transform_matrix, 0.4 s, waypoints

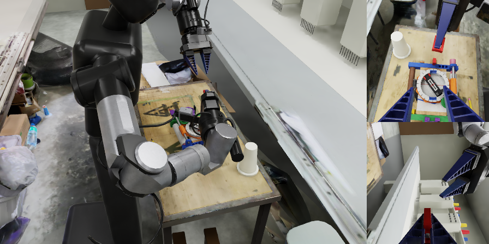R 302 -55 300, -2 100 -1, -1 1 100, 8. L 300 33 335, 16 -72 -68, -95 -29 8, 39. Camera 113 -981 905, 9 78 -62, 99 -12 0
right matrix: -1.000 -0.006 -0.017 0.302 -0.017 0.011 1.000 -0.055 -0.006 1.000 -0.011 0.300; gripper: 0.008
left matrix: 0.257 -0.953 0.160 0.300 -0.631 -0.291 -0.719 0.033 0.732 0.084 -0.677 0.335; gripper: 0.039

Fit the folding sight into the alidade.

right matrix: -1.000 -0.002 -0.007 0.301 -0.007 0.001 1.000 -0.058 -0.002 1.000 -0.001 0.300; gripper: 0.000
left matrix: 0.133 -0.985 0.108 0.298 -0.372 -0.151 -0.916 0.011 0.919 0.081 -0.387 0.317; gripper: 0.040
